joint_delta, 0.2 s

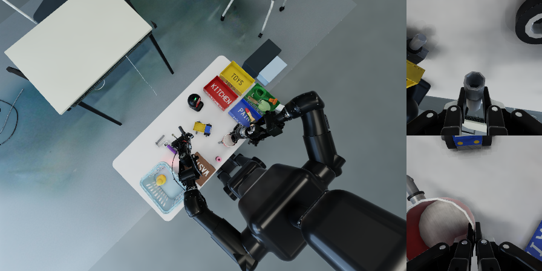R joints 88 -28 -32 106 132 -12 31, 321 -143 89, 24 18 -95, 46 -88 -5, 5. L joints -64 4 -2 -39 68 -22 12, 551 92 69, 54 -29 -79, 21 96 -21, 23. Camera 385 66 1047, 7 -7 -100, -71 -71 0

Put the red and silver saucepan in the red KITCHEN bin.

R499510536478534522492495 L505535495487500502466478
